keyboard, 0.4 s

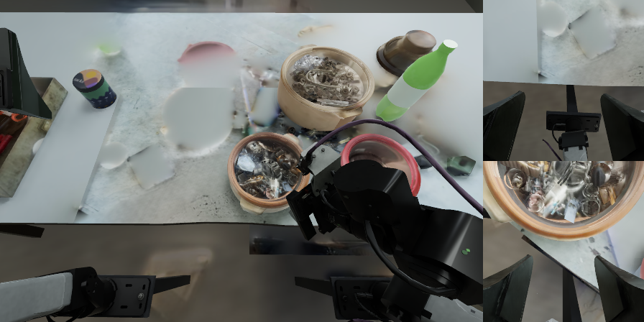R 137 451 128, -40 72 56, 81 -1 59, 71. L -357 258 222, 0 88 47, 100 0 2, 85. Camera 564, 0 89 45, 100 0 0

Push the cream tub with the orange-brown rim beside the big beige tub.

R> x1
